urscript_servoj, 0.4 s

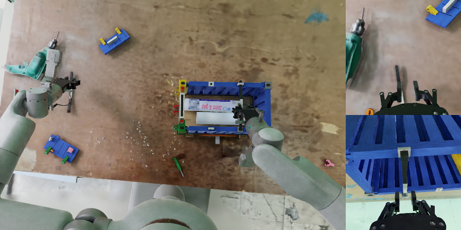R joints 139 55 -126 -121 -15 -30 58, 429 -176 257, 50 8 -86, -14 99 1, 21. L joints -111 83 128 -95 -104 41 15, 462 477 82, 51 4 -86, 3 -100 -2, 22. Camera 265 32 1150, 12 2 -99, 16 -99 0
servoj([2.4270, 0.9551, -2.1969, -2.1076, -0.2682, -0.5275, 1.0200]) # right
rq_move(177) # right
servoj([-1.9422, 1.4480, 2.2387, -1.6575, -1.8108, 0.7118, 0.2654]) # left
rq_move(175) # left

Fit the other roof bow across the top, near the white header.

servoj([-1.9276, 1.4505, 2.2460, -1.6410, -1.8584, 0.6845, 0.3104]) # left
rq_move(176) # left
